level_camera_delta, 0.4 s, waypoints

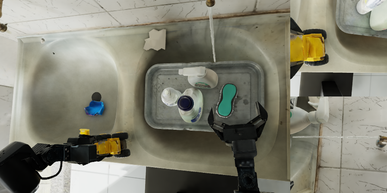R 26 703 53, -11 24 96, 99 0 11, 107. L -400 732 -93, 34 94 0, 3 -1 -100, 42. Camera 1077, -32 94 10, 95 32 0

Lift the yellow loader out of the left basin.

L508510492501500500458
